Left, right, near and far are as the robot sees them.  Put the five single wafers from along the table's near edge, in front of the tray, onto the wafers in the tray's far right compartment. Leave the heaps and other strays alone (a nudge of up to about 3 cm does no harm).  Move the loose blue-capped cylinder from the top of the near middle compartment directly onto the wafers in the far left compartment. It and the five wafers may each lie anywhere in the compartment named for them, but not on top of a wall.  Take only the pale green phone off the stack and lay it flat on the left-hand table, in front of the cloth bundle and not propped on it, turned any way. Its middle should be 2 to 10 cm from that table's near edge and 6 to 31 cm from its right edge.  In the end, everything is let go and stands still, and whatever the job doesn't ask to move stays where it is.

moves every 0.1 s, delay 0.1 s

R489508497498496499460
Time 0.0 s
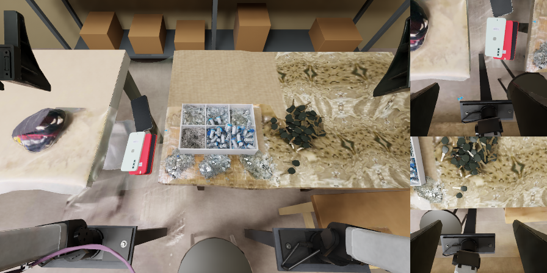C564 R588566304501588547600500498087 L416566309501587548600500498087

R477516494497493498460
R468522491496490497460
R467520489498491496473
R468518488498491496481
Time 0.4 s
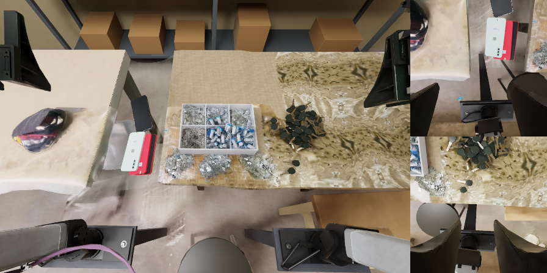C564 R580573303498591541600499508033 L416566309501587548600500498087

R479512491499495497495
R479513492499495497500
R475516492499494496500
R468519490498492496500
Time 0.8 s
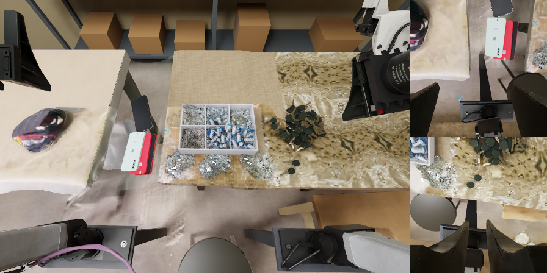C564 R571579299496593536598497519021 L416566309501587548600500498087

R478513493499495497500
R479514493499496497500
R476516493499494497500
R469521491498492497500
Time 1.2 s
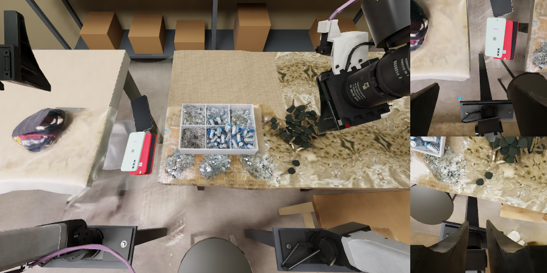C564 R561586296496595532596495529021 L416566309501587548600500498087

R478514493499495498500
R478516494499495497500
R474519494498494497500
R468524492496492496500
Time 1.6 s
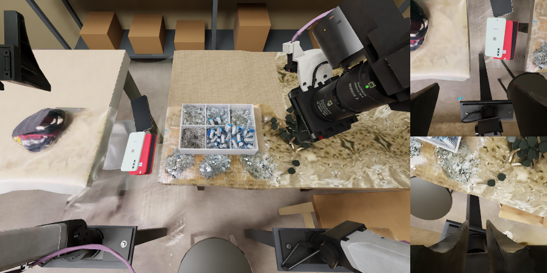C564 R552591293495596529592493539021 L416566309501587548600500498087

R477520495497495497500
R477520495497495497500
R474521494497493496500
R468525492496491496500
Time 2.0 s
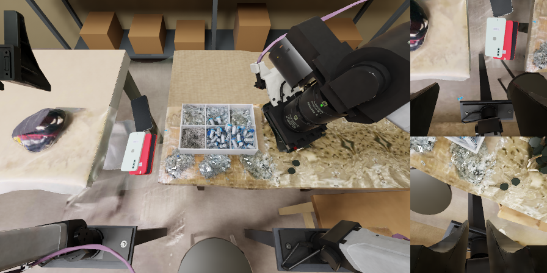C564 R543598291495597524588493548021 L416566309501587548600500498087

R477521494496494496500
R477521494497494497500
R473522494497493497500
R468527492496491496500
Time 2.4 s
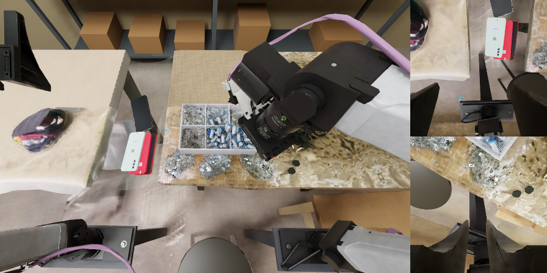C564 R534605288496598519582493556021 L416566309501588548600500498087

R477522493496494497500
R479524494497493497500
R478528494496492497500
R474535491494489496500
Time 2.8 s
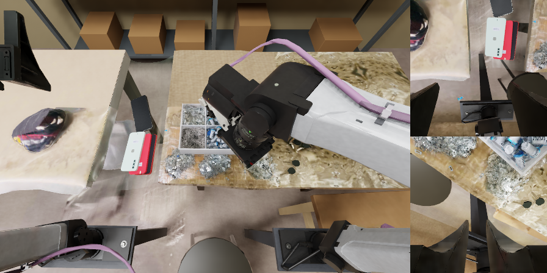C564 R527611287497599516577492563021 L416566309501588548600500498087

R482529492495492497500
R487529493495491498500
R489529495495490498500
R490532494494488497500
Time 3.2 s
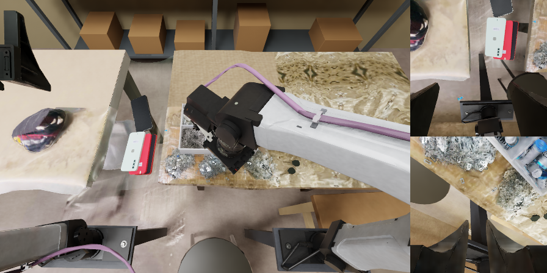C564 R520622285500599512571492570021 L416566309501588548600500498087

R492530492494488497500
R493523493495490498500
R494519495496491499500
R496517496496493500500
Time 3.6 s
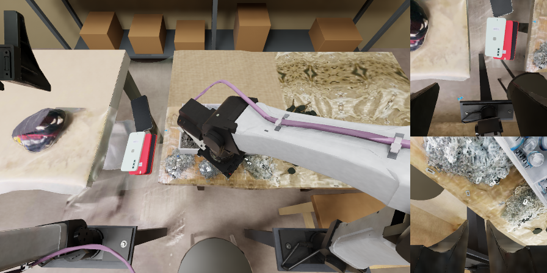C564 R518629284502600508565492575021 L416566309501588548600500498087

R498515496496493500500
R498514496496494499500
R498513496497494499500
R498514496497495499500
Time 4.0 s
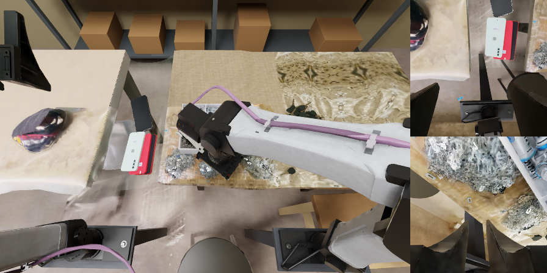C564 R517634284503600506561494579021 L416566309501588548600500498087

R498513496497495500500
R498510496497495500500
R499507496497496500500
R498506496498497500500
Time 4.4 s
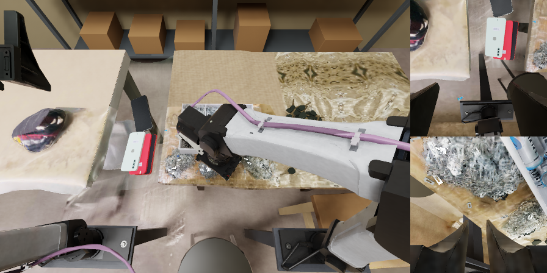C564 R517636284503600505560494580021 L416566309501588548600500498087

R498505497498497500500
R498505497498497500500
R498505497498497500500
R498505497498498500500
R498505497498498500500
R498504497
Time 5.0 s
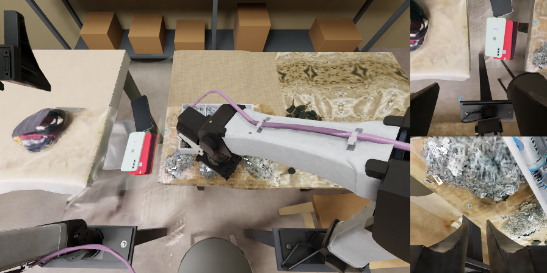C564 R517636284503600504559494581021 L416566309501588548600500498087

R498503497
R498502497
R499502498
R499502498
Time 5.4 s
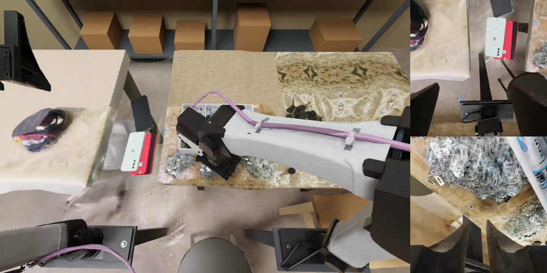C564 R517637284503600504558495581021 L416566309501588548600500498087

R499502498
R499502498
R499502498
R499502498
R500502499
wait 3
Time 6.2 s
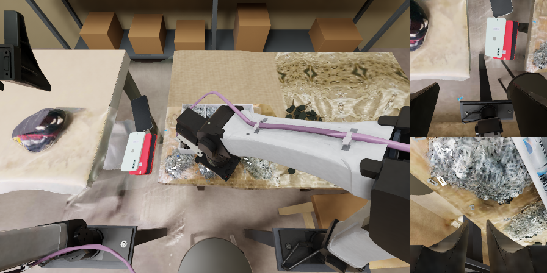C564 R517637283503600503558496582021 L416566309501588548600500498087

R500503499500499500500
R499506498500498500500
R499507497
R499507496500498500500
R499507497500498500500
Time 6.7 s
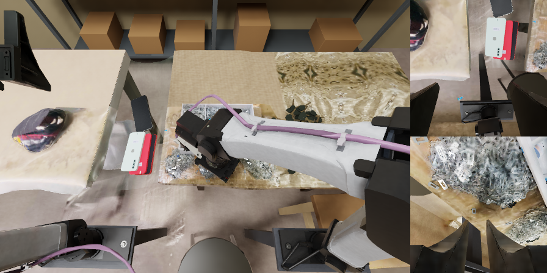C564 R516639283503600503556496582021 L416566309501588548600500498087

R499506497
R500507498499498499500
R500508498
R500507498
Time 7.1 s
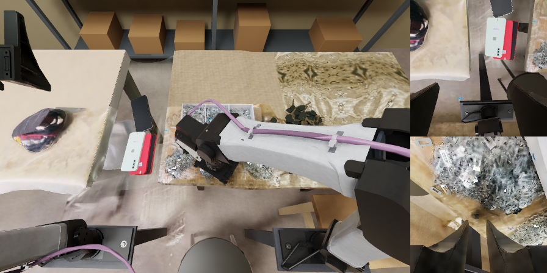C564 R516641282503600503555496583021 L416566309501588548600500498087

R501507498
R501507498
R501507499
R502507498
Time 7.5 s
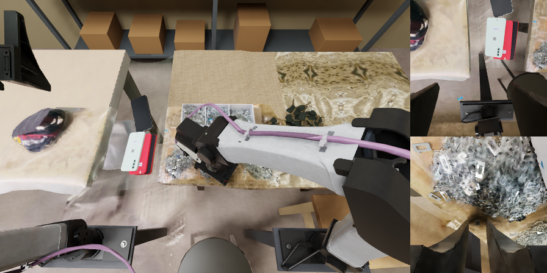C564 R516643282503600503554496584021 L416566309501588548600500498087

R500500500
hold
R499499500
R499498500
R499497500
R499497501
R499499501500500501479
R498501501501500501479
R499501500500500500492
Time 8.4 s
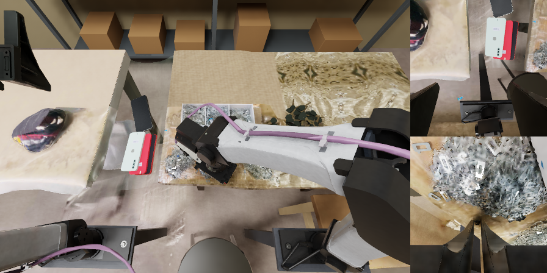C564 R516643282503600503554496584006 L416566309501588548600500498087

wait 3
R499486500501504501497
R499471500501507501497
R499450507503513503497
R492429517507519508497
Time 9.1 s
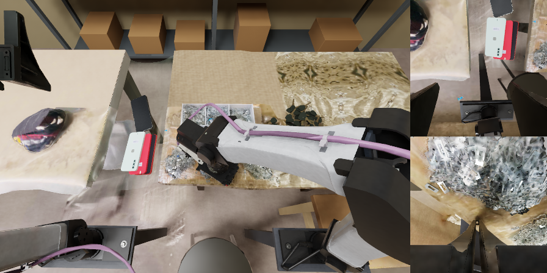C564 R518643280506600501555496584004 L416566309501588548600500498087

R491432533510521511497
R497447544510522511497
R507462547507521508497
R507474533505515505497
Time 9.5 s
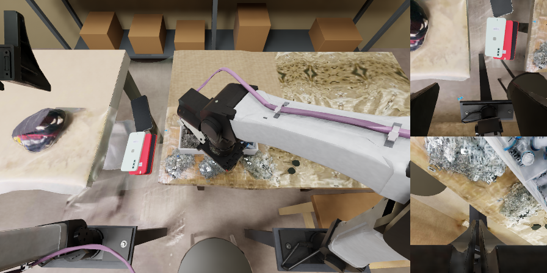C564 R517626286502600504567496574004 L416566309501588548600500498087

R506481535505513505497
R508487538504512504497
R512489546504514504497
R510492537503511503497
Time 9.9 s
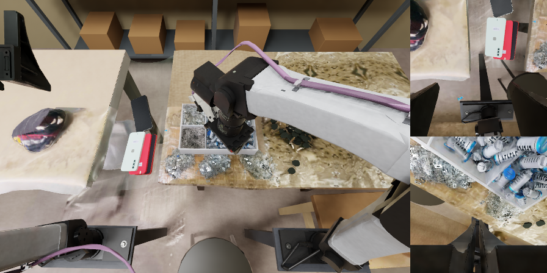C564 R520622296499600507577496564003 L416566309501588548600500498087

R510493536503510502497
R510492539503510503497
R514492547503511503497
R512492538503509503497
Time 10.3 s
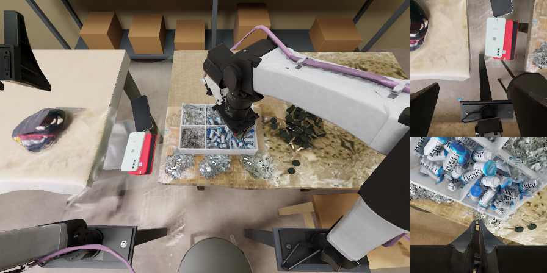C564 R524622307499600508583497555003 L416566309501588548600500498087

R512492537503509503497
R512492539503509503497
R514492547504511503497
R513493537503509502497
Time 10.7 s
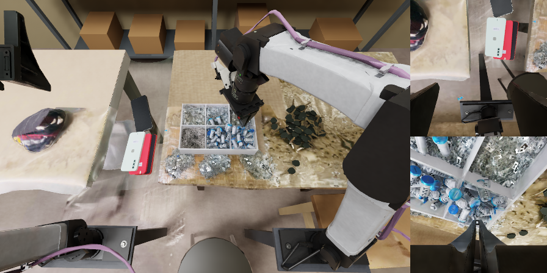C564 R528622321497600509589498545003 L416566309501588548600500498087

R510505528503507502497
R507513521503505502497
R506518519502505501497
R509519513500505500497
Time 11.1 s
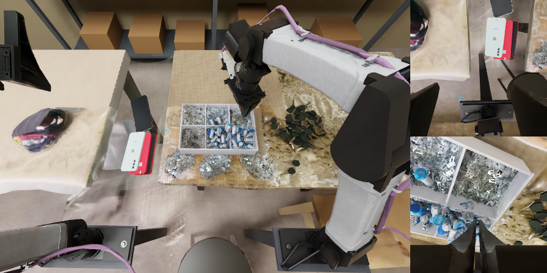C564 R530625329496599513592499540003 L416566309501588548600500498087

R509517509499504500497
R508515506499504500497
R507512504500503500497
R507511502
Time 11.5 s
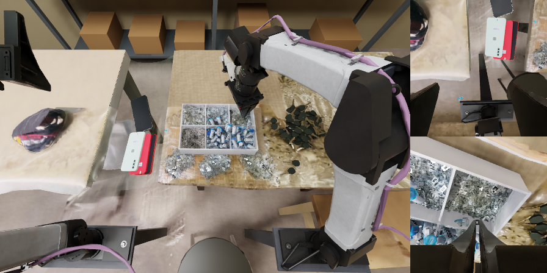C564 R531630332496599513592499538003 L416566309501588548600500498087

R507510501499503500497
R507509502499503500497
R506510502
R507510502
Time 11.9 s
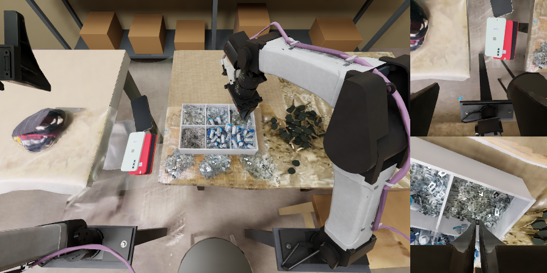C564 R531633332496599513592499538003 L416566309501588548600500498087

R507507502499503499497
R507504502
R506502503
R506501503
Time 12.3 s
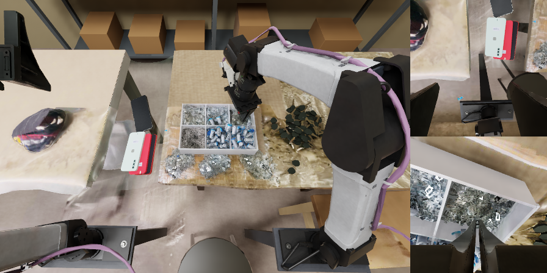C564 R531635331496599512592499538003 L416566309501588548600500498087

R506501503
R506501503
R506501503
R506501503
R506501503
R506501503
R505500502
R502500502
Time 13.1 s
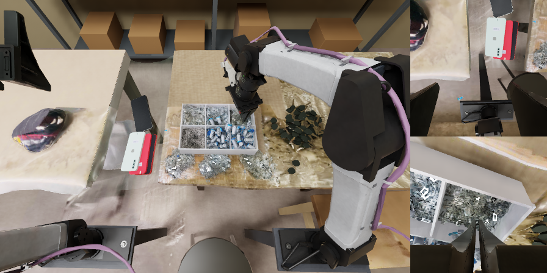C564 R532636332496599512593499537004 L416566309501588548600500498087

R501500501
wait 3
R501499501501501500514
R501499501500501500513
R501499500500501500510
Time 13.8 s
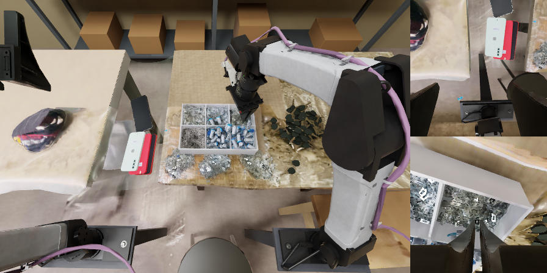C564 R532636332496599512593499537011 L416566309501588548600500498087

hold
hold
hold
R500485500499502500500
R500471500499504500500
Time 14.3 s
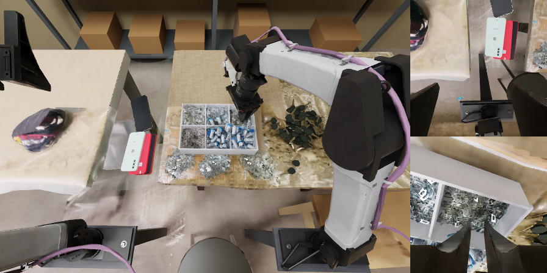C564 R532636332497599512593499536016 L416566309501588548600500498087

R498455493500507500500
R494445488502509501500
R493454475503509502500
R490461472507509503500
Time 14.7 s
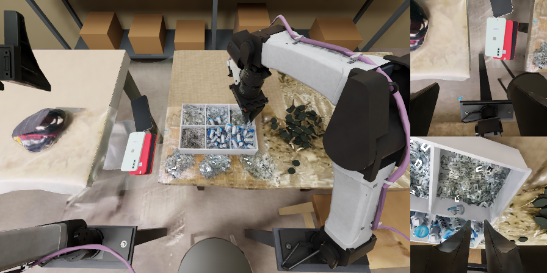C564 R535629326501600503596498530016 L416566309501588548600500498087

R490471462506507502500
R490481470505505502500
R492487469503505501500
R494488466503505500500
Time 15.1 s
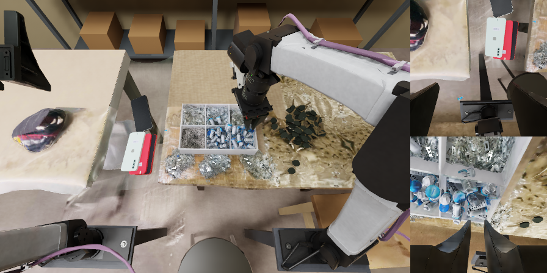C564 R533623316500600504597499523016 L416566309501588548600500498087

R494486458503505500500
R493485471505504501500
R494488472505505501500
R495494468504506501500
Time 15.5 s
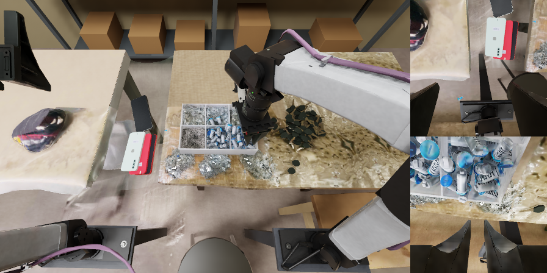C564 R532623304501600502598498519016 L416566309501588548600500498087

R495498459502507500500
R495495472503505500500
R495504483504506501500
R496513489504506501500
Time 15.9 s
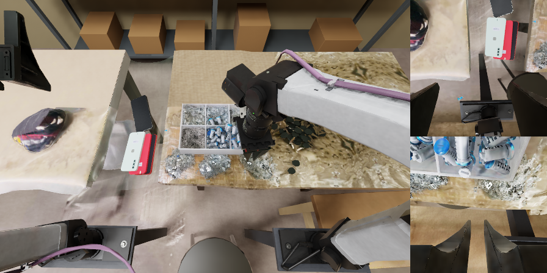C564 R532625292502600501599498512016 L416566309501588548600500498087

R498517487502505500500
R498514489502504500500
R497509492503503500500
R497507495502502500500
